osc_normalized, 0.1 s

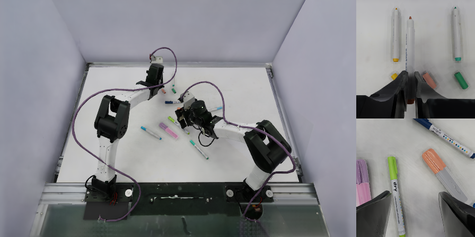R 357 -24 78, 67 51 -54, 61 -79 1, 60. L 567 122 87, 84 2 -54, 2 -100 -1, 11. Camera -164 13 954, 50 -1 -87, 0 -100 1

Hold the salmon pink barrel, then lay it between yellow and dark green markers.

[-0.079, -0.042, -0.010, -0.009, 0.013, 0.006, -0.31, 0.075, -0.036, 0.008, -0.002, -0.005, 0.000, 1.00]
